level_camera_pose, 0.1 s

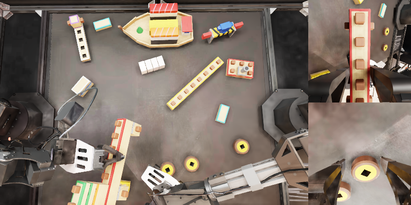R 38 678 -167, 1 100 0, -82 1 57, 58. L -100 482 -69, 66 75 -2, 75 -66 2, 31. Camera 697, 0 99 13, 100 0 0
R509669208501600500418501557058 L475621233566575498575434502031

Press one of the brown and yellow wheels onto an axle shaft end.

R510670211500600499419500558058 L475621233566575498575434502000
